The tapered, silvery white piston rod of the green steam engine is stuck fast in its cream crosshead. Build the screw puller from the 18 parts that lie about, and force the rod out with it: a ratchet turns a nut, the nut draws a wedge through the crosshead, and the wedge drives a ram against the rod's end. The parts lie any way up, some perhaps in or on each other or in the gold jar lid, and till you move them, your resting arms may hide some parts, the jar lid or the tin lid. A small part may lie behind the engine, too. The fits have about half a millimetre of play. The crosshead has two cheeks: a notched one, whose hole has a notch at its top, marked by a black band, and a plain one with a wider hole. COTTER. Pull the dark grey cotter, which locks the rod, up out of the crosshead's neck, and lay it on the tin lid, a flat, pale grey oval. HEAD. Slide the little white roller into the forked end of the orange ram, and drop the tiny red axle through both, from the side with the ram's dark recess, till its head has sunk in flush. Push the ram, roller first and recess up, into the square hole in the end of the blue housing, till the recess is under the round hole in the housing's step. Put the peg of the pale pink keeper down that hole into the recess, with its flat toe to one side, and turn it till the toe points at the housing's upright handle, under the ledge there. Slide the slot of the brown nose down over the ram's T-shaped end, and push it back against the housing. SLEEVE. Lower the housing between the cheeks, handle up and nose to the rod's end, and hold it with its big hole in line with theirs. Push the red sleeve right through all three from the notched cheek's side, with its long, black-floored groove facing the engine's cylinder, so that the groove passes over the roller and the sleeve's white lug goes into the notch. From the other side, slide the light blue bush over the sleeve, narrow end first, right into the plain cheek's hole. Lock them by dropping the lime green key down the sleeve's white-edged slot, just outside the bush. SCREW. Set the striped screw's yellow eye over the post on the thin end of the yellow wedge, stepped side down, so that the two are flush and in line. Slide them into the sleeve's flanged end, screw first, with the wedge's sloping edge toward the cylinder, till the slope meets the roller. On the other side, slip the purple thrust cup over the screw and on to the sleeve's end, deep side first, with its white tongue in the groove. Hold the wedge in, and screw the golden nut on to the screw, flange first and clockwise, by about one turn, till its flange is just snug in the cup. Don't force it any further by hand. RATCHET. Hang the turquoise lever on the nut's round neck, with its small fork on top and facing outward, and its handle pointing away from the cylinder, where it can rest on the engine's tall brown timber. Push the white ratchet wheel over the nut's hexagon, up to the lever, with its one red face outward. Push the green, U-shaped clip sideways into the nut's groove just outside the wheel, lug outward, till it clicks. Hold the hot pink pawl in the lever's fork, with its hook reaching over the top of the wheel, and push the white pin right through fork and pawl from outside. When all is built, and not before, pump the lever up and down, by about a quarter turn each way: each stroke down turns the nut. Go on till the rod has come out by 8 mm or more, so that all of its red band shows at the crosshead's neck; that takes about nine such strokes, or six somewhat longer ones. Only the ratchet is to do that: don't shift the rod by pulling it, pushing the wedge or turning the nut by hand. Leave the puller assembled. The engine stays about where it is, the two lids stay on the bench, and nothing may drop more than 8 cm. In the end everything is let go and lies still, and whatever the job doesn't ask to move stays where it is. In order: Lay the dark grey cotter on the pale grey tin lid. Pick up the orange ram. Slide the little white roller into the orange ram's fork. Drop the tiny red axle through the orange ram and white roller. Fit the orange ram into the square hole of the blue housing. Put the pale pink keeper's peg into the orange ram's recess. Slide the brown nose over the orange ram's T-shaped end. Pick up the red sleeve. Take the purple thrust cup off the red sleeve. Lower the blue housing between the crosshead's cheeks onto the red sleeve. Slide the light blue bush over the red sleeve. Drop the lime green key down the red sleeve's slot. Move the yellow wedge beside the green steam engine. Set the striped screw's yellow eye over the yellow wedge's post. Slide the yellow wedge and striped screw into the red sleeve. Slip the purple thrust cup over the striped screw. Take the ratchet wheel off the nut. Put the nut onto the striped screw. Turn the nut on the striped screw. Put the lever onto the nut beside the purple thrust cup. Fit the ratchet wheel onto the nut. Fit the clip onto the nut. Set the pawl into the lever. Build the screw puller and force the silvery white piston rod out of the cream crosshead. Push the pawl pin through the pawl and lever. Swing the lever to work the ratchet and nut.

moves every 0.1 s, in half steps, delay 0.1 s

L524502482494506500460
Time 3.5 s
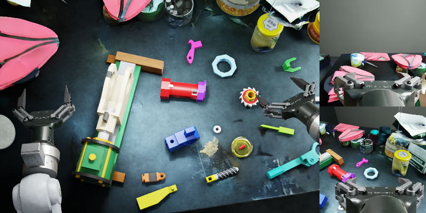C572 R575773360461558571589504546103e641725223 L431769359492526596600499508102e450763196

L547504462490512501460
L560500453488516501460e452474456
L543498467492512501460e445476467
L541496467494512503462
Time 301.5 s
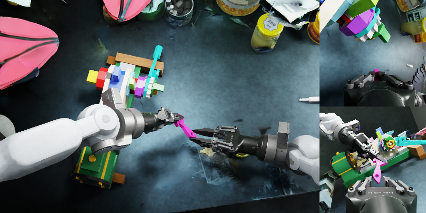C572 R527799333403511522524546585028e641728268 L518796344565570528568429520010e401697282

R523500494
R518500496
R520498496
R520500496
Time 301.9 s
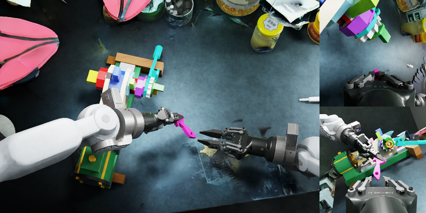C572 R531798332403511521524546585028e643725267 L518796344565570528568429520010e401697282

R518500496
R516500495
R516500495
R516500495
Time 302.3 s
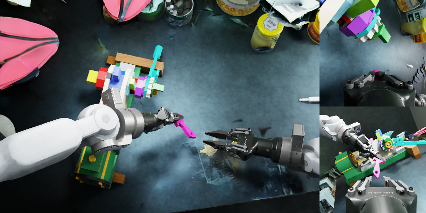C572 R534798331403511521524546585028e644723266 L518796344565570528568429520010e401697282

R512500497
R506502499
hold
hold
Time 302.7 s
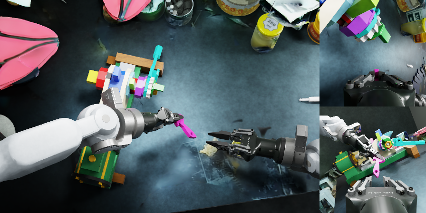C572 R536798331403511522524546585028e645722266 L518796344565570528568429520010e399695281

hold
L471454506515500511491
L443408509532500521491
L448376522544500526491e450444452
L466382521546502528491e467458463
L483386535548504528491
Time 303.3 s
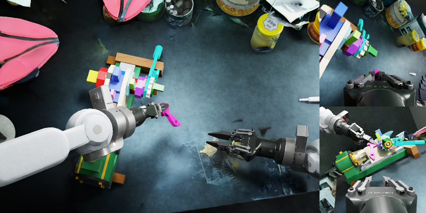C572 R536798331403511522524546585028e645722266 L507780349553571546579439505010e394687276

L484396545548502528491
L490414549548502528491
L494428552548500530491
L496450552546500530491
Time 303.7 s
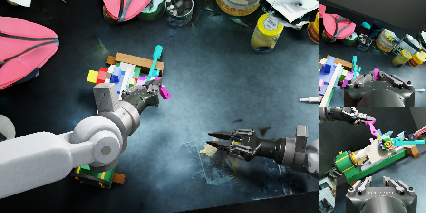C572 R536798331403511522524546585028e645722266 L503758362536558573591462484010e396680278

L500464554546502530491e537504541
L493500556546500532491e544526548
L493526558546498530491
L493560540536498525491
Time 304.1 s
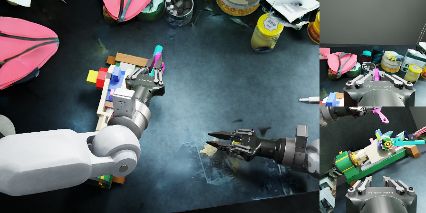C572 R536798331403511522524546585028e645722266 L503755373527536589596491475010e404683287

L489574531527498518491
L488574521517498513491
L489564517513496509491e522566506
L491534509508498505491e508544497
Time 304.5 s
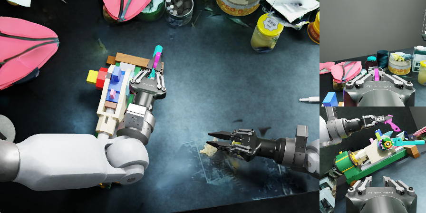C572 R536798331403511522524546585028e645722266 L503766377524525594597503475010e412691293

L492516503
L498494504
L498496502
L498496502
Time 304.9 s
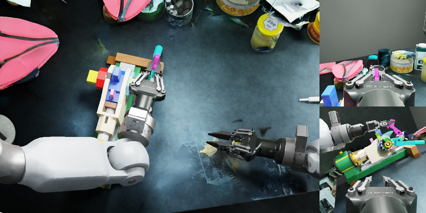C572 R536798331403511522524546585028e645722266 L502770378523524594597505475010e413696293

L498496502
L498496502
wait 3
L500504496
L500510494502500502491
L499516492
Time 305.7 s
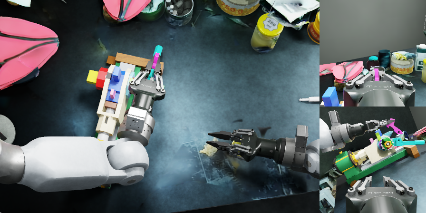C572 R536798331403511522524546585028e645722266 L502769378523523595597506475010e413696292

L499520492e493520489
L499516494e489520487
L496514496
L498510496
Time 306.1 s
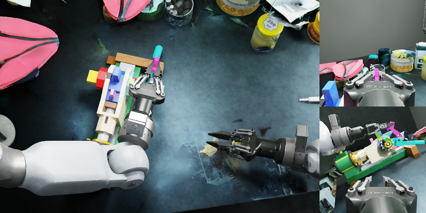C572 R536798331403511522524546585028e645722266 L502772377523523595597506475010e412699291

L496512496
L496510496
L496508498e493508491
L498504500e493506493
